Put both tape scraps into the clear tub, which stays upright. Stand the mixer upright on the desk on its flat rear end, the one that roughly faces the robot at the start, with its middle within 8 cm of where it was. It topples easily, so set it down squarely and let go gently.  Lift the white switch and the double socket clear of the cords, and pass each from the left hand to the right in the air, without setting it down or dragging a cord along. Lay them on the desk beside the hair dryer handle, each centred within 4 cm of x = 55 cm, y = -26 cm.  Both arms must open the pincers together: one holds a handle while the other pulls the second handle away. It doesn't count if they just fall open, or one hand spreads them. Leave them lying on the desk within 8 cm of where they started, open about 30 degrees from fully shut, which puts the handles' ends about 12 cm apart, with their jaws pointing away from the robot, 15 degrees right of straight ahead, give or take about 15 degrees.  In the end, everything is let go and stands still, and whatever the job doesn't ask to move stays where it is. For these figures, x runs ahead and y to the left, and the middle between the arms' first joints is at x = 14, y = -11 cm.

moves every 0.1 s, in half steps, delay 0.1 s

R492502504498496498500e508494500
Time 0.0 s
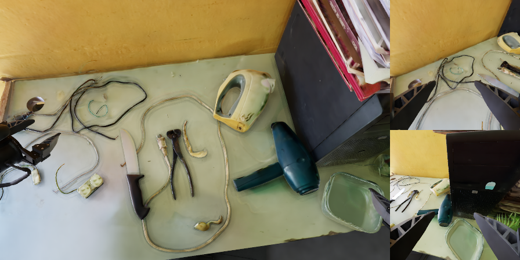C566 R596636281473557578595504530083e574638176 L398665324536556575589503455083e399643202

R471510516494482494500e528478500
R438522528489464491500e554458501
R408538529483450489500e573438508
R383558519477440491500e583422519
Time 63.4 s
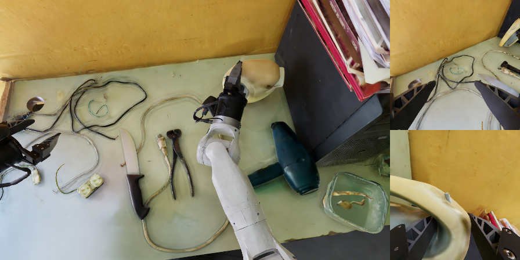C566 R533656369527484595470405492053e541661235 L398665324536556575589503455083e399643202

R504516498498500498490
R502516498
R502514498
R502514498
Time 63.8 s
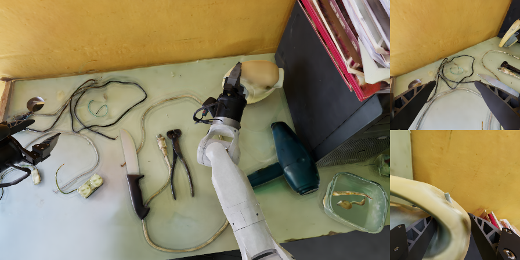C566 R533658369527483595469405492053e540661235 L398665324536556575589503455083e399643202

R502514498
R504512498
R504510500
R504510502
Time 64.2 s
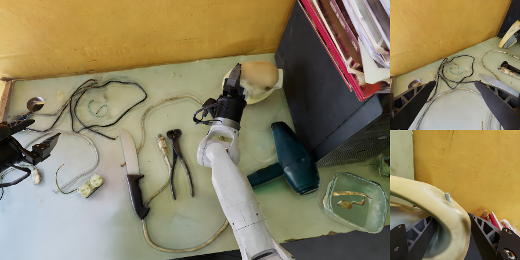C566 R533659369526483595468405492053e540661235 L398665324536556575589503455083e399643202

R504512502
R504508504
R504508504
R504510504
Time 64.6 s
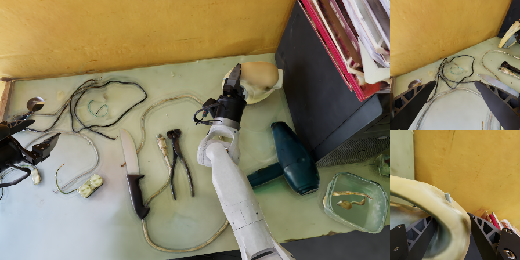C566 R533659370526483595468405492053e540661235 L398665324536556575589503455083e399643202

R504510504
R504510502
R504510500
R504510500496500502516
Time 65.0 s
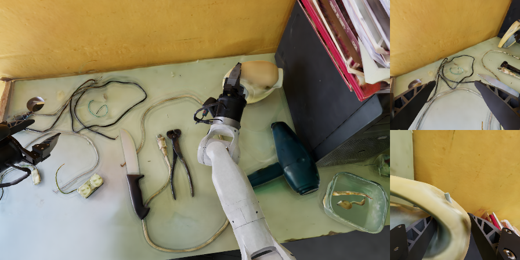C566 R533659370526483595468406492053e540661236 L398665324536556575589503455083e399643202

R504510500496500502516
R502512498498500500514
R504516498
R504514498
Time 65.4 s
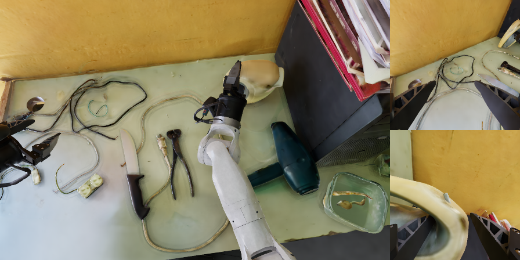C566 R533659371526483595468406491068e540661236 L398665324536556575589503455083e399643202

R502510498
R500506498
R500504500
hold
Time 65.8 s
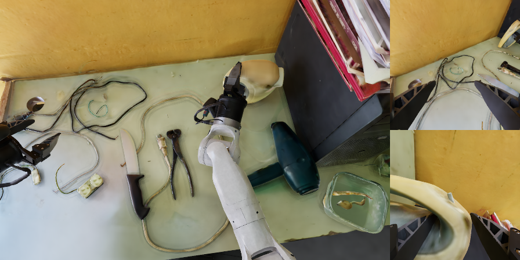C566 R533660370526484595469405493068e540661236 L398665324536556575589503455083e399643202

hold
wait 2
R495500488
R493498476
R493500482
